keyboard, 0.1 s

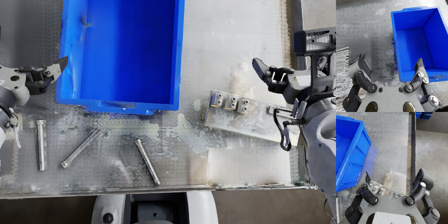R 257 499 156, -10 57 82, 99 -3 14, 121. L -230 480 150, 12 58 81, 99 1 -15, 121. Camera 694, 5 100 8, 100 -5 0

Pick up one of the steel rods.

R> a7 r1 s3 k2 j1 x6 L> a3 f3 s7 k2 x6
